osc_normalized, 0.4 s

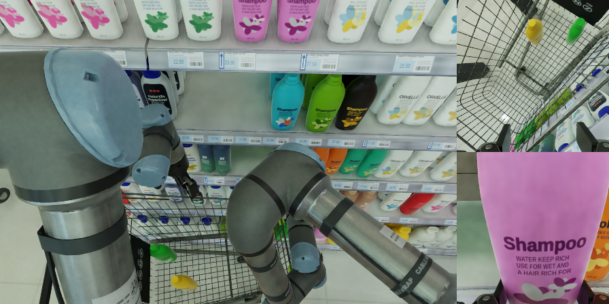R 556 -175 -239, 93 -1 -37, -1 -100 0, 69. L 468 172 -139, -16 -14 -98, 70 68 -21, 68. Camera 72 1 749, 52 5 -85, 5 -100 -2

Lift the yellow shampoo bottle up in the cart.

[-0.001, 0.003, -0.002, 0.000, 0.000, 0.000, 0.33, -0.205, 0.251, -0.673, 0.042, 0.053, 0.396, -0.54]
